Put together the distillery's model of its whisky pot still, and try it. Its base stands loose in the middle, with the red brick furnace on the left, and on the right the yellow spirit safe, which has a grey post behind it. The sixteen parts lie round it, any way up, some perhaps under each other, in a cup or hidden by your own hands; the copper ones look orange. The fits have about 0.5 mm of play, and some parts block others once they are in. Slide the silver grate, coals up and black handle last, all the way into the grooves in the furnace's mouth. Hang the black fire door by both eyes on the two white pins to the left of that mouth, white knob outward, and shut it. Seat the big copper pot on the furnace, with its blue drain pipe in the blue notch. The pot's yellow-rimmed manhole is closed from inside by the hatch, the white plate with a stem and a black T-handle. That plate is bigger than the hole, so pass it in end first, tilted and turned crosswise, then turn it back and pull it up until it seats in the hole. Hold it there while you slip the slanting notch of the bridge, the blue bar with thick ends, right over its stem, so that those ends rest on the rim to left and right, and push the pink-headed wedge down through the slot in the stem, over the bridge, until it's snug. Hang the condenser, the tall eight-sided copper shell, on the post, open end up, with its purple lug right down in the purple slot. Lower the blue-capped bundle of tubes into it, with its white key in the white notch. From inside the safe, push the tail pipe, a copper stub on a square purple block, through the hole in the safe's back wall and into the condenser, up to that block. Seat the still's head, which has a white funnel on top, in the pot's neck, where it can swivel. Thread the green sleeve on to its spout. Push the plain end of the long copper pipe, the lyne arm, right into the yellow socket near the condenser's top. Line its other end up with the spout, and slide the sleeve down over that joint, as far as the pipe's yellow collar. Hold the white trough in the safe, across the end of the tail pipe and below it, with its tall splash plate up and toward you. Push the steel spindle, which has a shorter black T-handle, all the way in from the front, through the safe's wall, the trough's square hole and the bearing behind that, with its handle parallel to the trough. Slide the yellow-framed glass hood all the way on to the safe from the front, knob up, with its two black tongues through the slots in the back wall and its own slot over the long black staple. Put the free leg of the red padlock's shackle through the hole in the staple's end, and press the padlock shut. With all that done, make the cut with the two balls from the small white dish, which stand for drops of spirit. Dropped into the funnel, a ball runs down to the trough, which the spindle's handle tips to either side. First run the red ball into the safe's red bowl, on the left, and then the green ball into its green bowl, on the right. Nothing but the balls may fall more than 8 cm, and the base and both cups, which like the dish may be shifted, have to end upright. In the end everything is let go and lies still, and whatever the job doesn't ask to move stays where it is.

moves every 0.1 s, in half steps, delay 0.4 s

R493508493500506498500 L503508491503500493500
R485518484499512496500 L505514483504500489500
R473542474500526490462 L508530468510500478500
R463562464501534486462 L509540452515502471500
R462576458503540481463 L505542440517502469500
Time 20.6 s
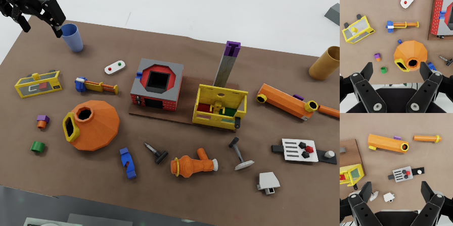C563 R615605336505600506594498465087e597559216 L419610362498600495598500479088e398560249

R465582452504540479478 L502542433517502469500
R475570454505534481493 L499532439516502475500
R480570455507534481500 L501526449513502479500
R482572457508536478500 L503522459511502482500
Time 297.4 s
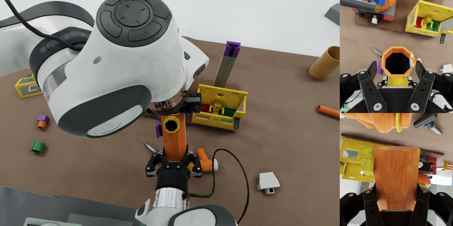C563 R507653300510552585401513504059e586558191 L503625311512597520599488496074e394559234

L506526509
L503522508
L503518508
L501512508
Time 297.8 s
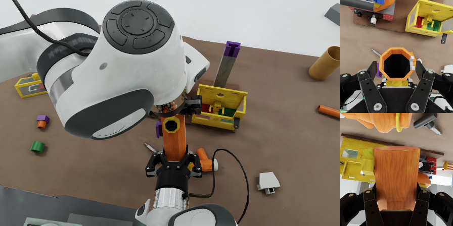C563 R506653300510552585401513504059e586558191 L504627312512597520599489496074e394559234

L501508506
L501508506
L501508506
L499508506
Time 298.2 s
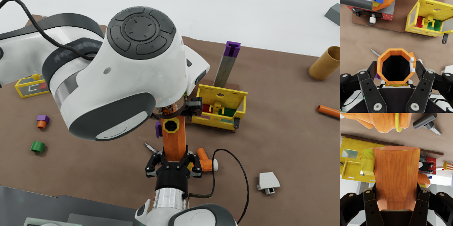C563 R506653300510553584401513504059e586558191 L504629312512597520599489496074e395559234

L498506502
hold
hold
L498496498
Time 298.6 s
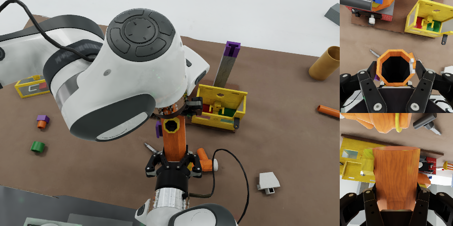C563 R506653300510553584401512504059e586558191 L505630313513597521599488496074e395559234

L498496498
L498496498
L498496498
L498496498
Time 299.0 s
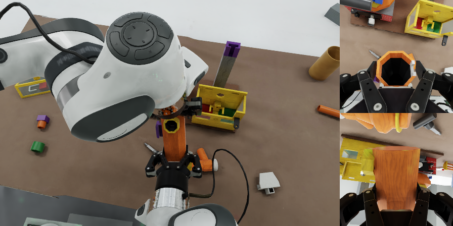C563 R506653300510553584401512504059e586558191 L505631313513597521599487497074e395559234

L498496498
L498496498
L498496498
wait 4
L498502498500500502460
L498502498500500502460
L498502498500500502460
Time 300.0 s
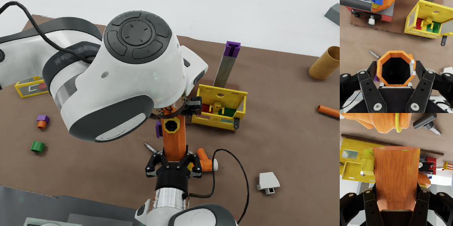C563 R506653300510553584401512504059e586558191 L504630313514597521599487497074e394559234

L500502498500500502460
L500502498500500502460
L500502498500500502460
hold
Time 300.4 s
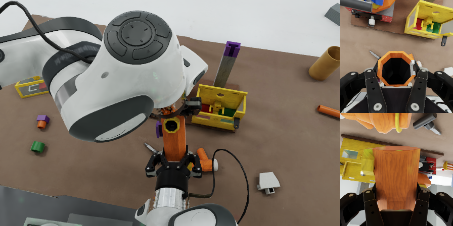C563 R506653300510553584401512504059e586558191 L504630313513597522599487497059e394559234

hold
hold
hold
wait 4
R500500502500500500516
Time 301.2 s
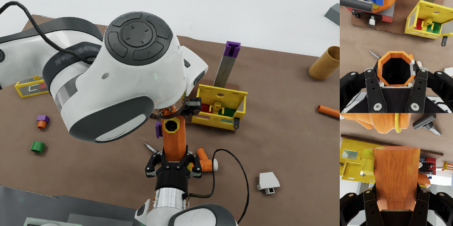C563 R506653300510553584401512504059e586558191 L504630313513597522599487497059e394559234

R500500502500500500516
R500500502500500500516
R500500502500500500513
L507496503
L507494505
L507494505
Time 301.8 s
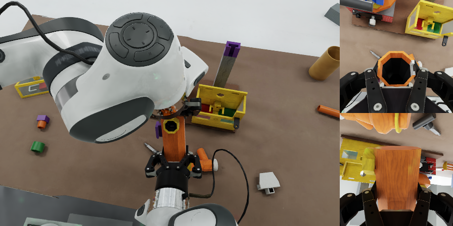C563 R506653300510553584401512504068e586558191 L504630313512597522599489497059e394559234

L507494505
L507494505
L507496505
L505496503
hold
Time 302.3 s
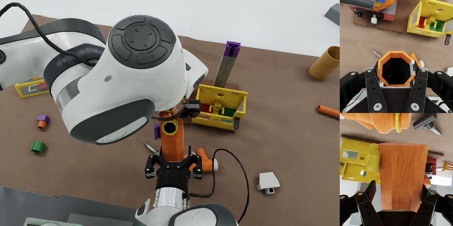C563 R506653300510553584401512504075e586558191 L503631312511597522599489496059e394559234

hold
hold
hold
hold
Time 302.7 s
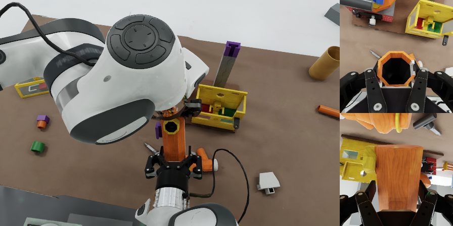C563 R506653300510553584401512504075e586558191 L504630313512597522599488496059e394559234

R498494490
R496488480
R496478464499502504500
R497468452499506508500
R501458447499512518500 L502498500498504498490
R508456446499516527500 L502494500498506498490
R515454450498522535500 L505480503499516496490
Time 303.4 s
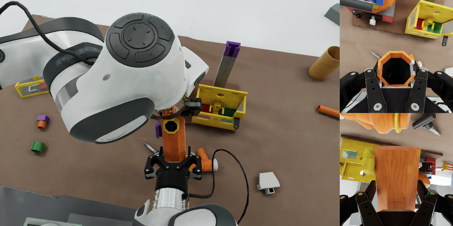C563 R506653299509553584401512504075e586558190 L504630313512597522599488497059e394559234

R519454458495526542500 L507466505499526496490
R523452467494530546500 L517454513499538494490
R524452475494530548500 L526448520499548492490
R523454482493532550500 L540450529501552492490
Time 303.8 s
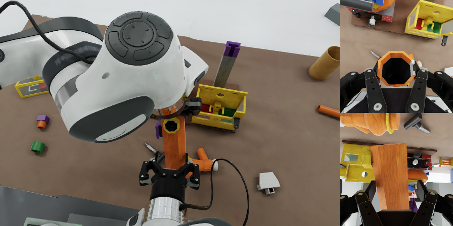C563 R503649294508556583400504507075e588558186 L504630313513597522599487497059e394559234

R521456484493532550500 L551456535501556492490
R522456486493532550500 L562462541503556491490
R520454488493532550500 L571466546504558491490
R520452488492534548500 L576464547506556491490
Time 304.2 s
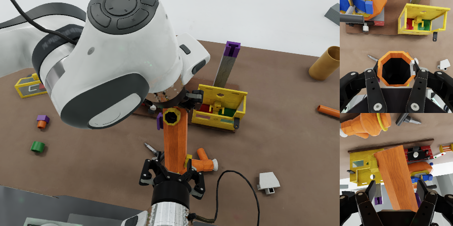C563 R505639289507560580404482522075e594559177 L507623316521596519596483479059e394559235

R519452491491534548500 L578460547506556491490
R517450493490534547500 L575456545508556488490
R515450495490536547500 L573454544508556488490
R517450495490538545500 L569454542510556488490
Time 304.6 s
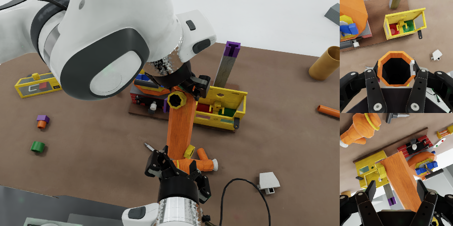C563 R508632289505564577416461538075e599561172 L513616322531594513586478454059e398559239

R521452494490540545500 L569454542512556488490
R526454495487540543500 L569454542514554487490
R530454497487540543500 L569454544514554487490
R534458498487540541500 L569454546516552487490
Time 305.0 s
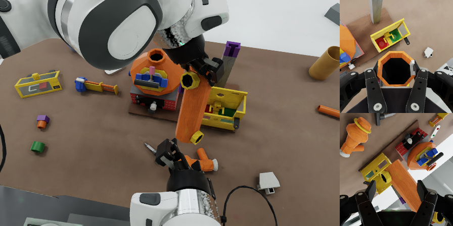C563 R510624288502568573434446552075e603562169 L523609329541591507569474432059e406560245

R536460497487542541500 L568456549518552485490
R540466497485542541500 L569460553519552484490
R542468498485542539500 L569464553519552482490
R547472500485544539500 L567476557519550482490
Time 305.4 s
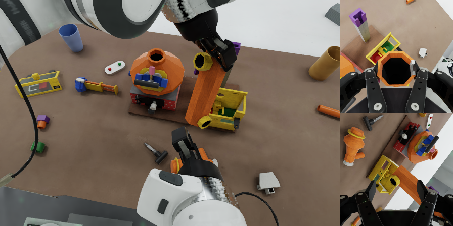C563 R514617289499572569458437565075e605563166 L532601334550587501546474415059e414563251

R551474501485544539500 L566490559521550480490
R553476502484546537500 L558512561521548480490
R556478504486546537500 L549530558521546480490
R558482506486546535500 L538540552521542480490
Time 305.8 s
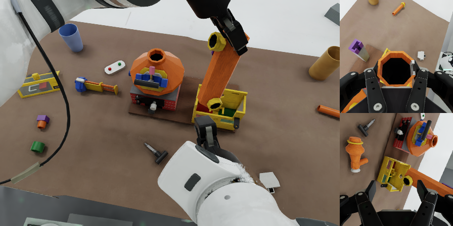C563 R519611289497576565485435575075e608565164 L541594341558581495521479405059e422567258

R558484506484546535500 L529542546519538482490
R560488505484548535500 L521538537516530485490
R560488505484548535500 L516532532512524486490
R560492505482548534500 L515526528508516488490
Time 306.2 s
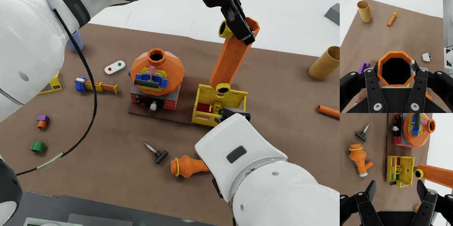C563 R526607290494579560513441579075e610566162 L548596350565576490498489401059e429574267

R558494504482548534500 L514522524506512491490
R558494504481550532500 L514516522505506495490
R558496504481550532500 L513514518503504495490
R558496504481550530500 L513508514501504496490e500514520
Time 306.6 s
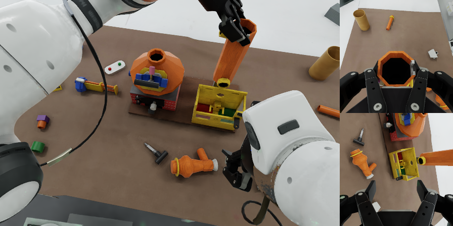C563 R534605291492582556539451578075e610568159 L550603355568572486483496401059e432578272

R558498504481550530500 L512504510501504496490e499512518
R558498504481550530500 L508502511
R558500504481550530500 L504504511
R558500504479552530500 L504506509
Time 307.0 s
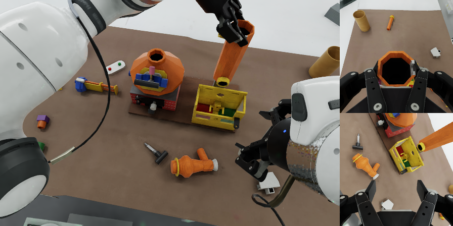C563 R542604292490585551563466570075e610568158 L550605358568572485481498402059e432580275

R558500504479552528500 L503506508506502501490
R558500504479552528500 L503506508
R556502504479552528500 L501504506
R554502504478552526500 L501504504
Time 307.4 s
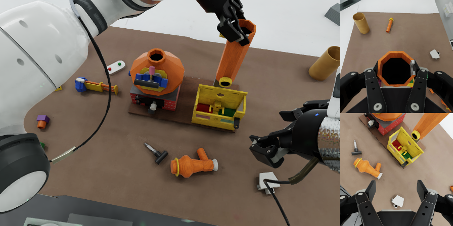C563 R550604294489588547579479558075e609569157 L551605358570570484480497402059e432581276

R554504506478552526500
R552504507476552525500
R552506509476554525500
R551508511476554523500
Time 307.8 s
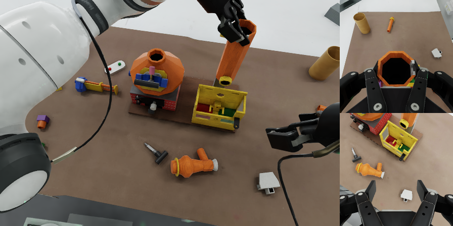C563 R560604295486590541594498535075e606569156 L552606359569570485479499402059e432581276

R552510515474554523500
R550512519474552523500
R551514521474554523500
R549516522473554521500
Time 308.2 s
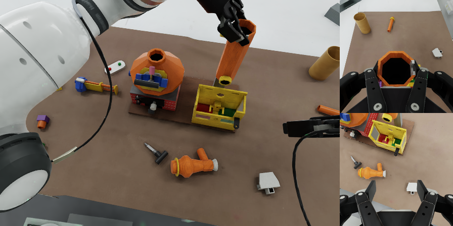C563 R568605294485592537599512511075e604569156 L552606359569570485479499402059e432581277

R548518520471554521500
R546520518471554520500
R546522518471554520500
R542528519471554520500
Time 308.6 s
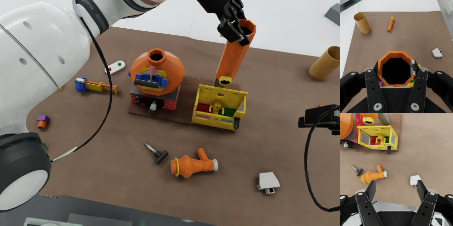C563 R576606295483593532596523485075e601567157 L552606359569570485479499402059e432581277

R540534517471554520500
R535540516471554518500
R531540513472552515500
R521532513478540512500
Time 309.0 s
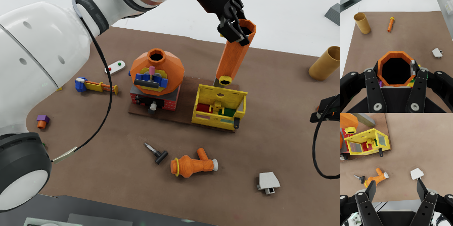C563 R584609296481595526587528459075e598565161 L552606359569570485479499402059e432581277

R516528511479536510500
R512524510481532509500
R512524508483530509500
R510522508485526509500
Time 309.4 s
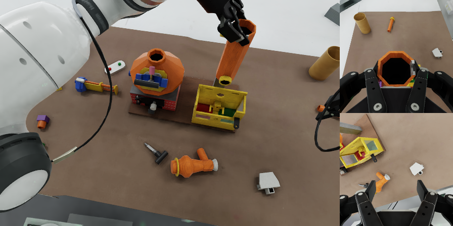C563 R589615297480596520572528437075e596563165 L552606359569570485479499402059e432581277

R507518507487522506500
R507520505487520506500
R507522505485522507500
R509524504485522507500
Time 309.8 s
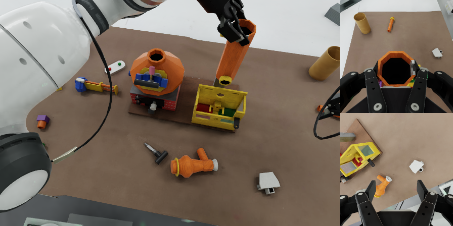C563 R591618298479596517562527426075e595562167 L552606359569570485479499402059e432581277

R507520507487518506500
R503516506489514504500
R501512506491510504500
R499508504492510503500
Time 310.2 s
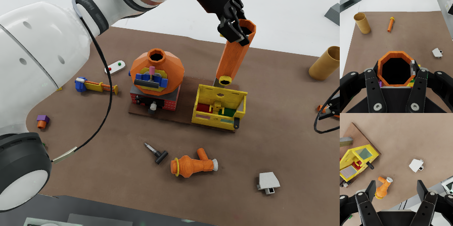C563 R593619298478596516556525421075e594562169 L552606359569570485479499402059e432581277

R499508504492508503500
R499508504494508503500
R499506506494506501500
R499504506
